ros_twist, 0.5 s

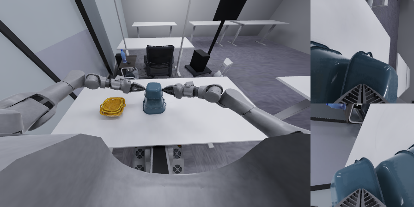R 400 -38 213, 55 72 -42, -25 -34 -91, 0. L 420 118 209, 28 -86 -43, 14 -41 90, 0. Base. Head 0 51. Camera -113 25 672, 63 0 -77, 0 -100 -1

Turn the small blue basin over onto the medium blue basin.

right_twist: {linear: {x: -0.006, y: 0.007, z: -0.001}, angular: {x: 0.02, y: 0.03, z: 0.02}}
right_gripper: {position: 0.000}
left_twist: {linear: {x: 0.000, y: -0.006, z: 0.004}, angular: {x: -0.01, y: 0.00, z: -0.01}}
left_gripper: {position: 0.000}
cmd_vel: {linear: {x: 0.000, y: 0.000}, angular: {z: 0.000}}
head: {pan: 0.00, tilt: 0.00}
